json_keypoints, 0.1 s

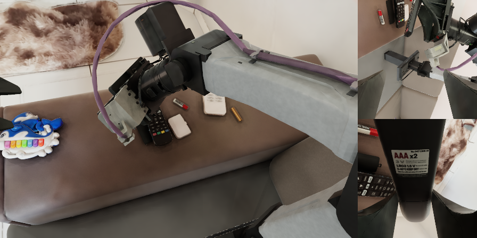R 367 -58 107, 27 51 -82, 65 53 54, 45. L 312 148 214, 23 -85 -47, 13 -45 88, 81. Camera 68 5 578, 39 -26 -88, -30 -94 15
{"right": {"points": [334.7, -119.0, 204.7, 346.1, -75.0, 89.1, 388.4, -41.0, 124.2]}, "left": {"points": [284.7, 250.0, 270.6, 318.7, 124.8, 258.8, 306.0, 170.8, 169.4]}}

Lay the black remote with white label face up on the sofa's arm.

{"right": {"points": [329.9, -146.1, 208.5, 350.9, -82.7, 105.8, 382.8, -61.6, 137.4]}, "left": {"points": [291.3, 221.4, 256.1, 325.3, 95.5, 257.3, 296.3, 128.1, 165.0]}}
